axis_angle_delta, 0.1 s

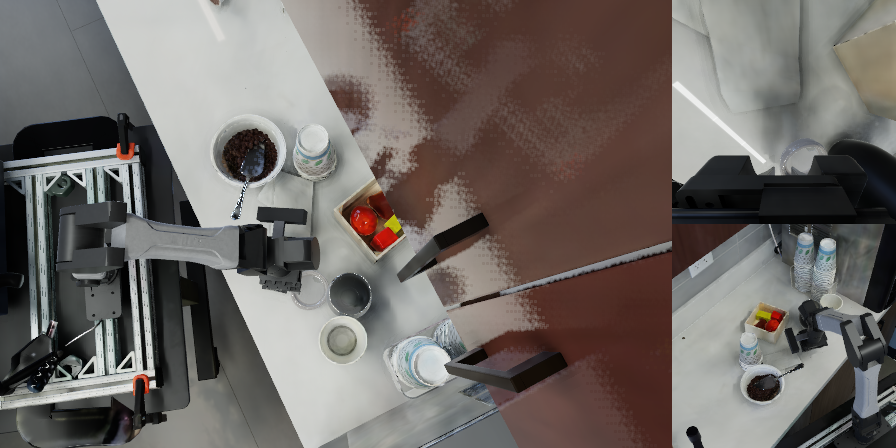R 377 -90 22, 24 -5 -97, 94 -23 24, 25. Camera 444 -199 1246, 3 19 -98, 99 -12 1

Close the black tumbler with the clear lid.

position: -0.1 0.2 -0.1; rotation: -0.09 0.90 0.43 0.3; gripper: 2.2
